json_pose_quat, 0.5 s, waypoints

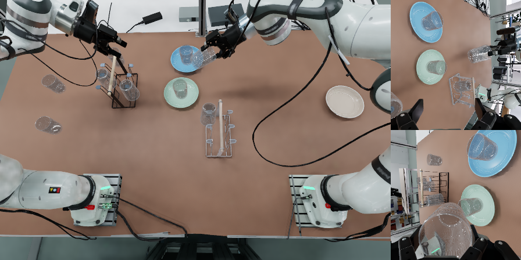R 573 -10 274, -10 78 -62, 4 -62 -79, 80. L 545 339 333, -13 -78 -61, -14 -60 79, 89. Camera -10 29 936, 32 2 -95, 0 -100 -2
{"right": {"position": [0.573, -0.010, 0.274], "rotation": [0.435, -0.899, -0.042, 0.037], "gripper": 0.080}, "left": {"position": [0.545, 0.339, 0.333], "rotation": [0.439, 0.893, -0.091, -0.030], "gripper": 0.089}}

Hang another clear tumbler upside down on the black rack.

{"right": {"position": [0.544, 0.090, 0.322], "rotation": [0.623, -0.782, -0.006, 0.008], "gripper": 0.040}, "left": {"position": [0.539, 0.275, 0.341], "rotation": [0.623, 0.781, -0.029, -0.025]}}
